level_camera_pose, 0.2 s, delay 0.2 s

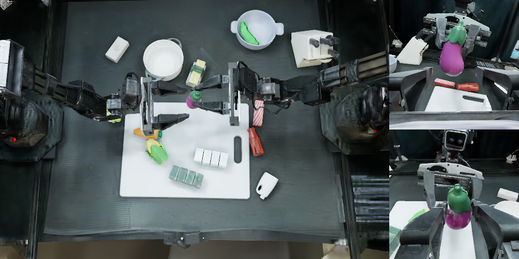R -3 860 302, -99 12 0, 0 -1 100, 29. L -31 891 295, 100 -7 5, 4 -17 -98, 60. Camera 1048, -1 97 25, 100 1 0
R499715325401512500500499600029 L492723324600493505504483402060

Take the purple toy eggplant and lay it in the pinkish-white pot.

R498719336408538510509496600016 L481722323600493505504483402061
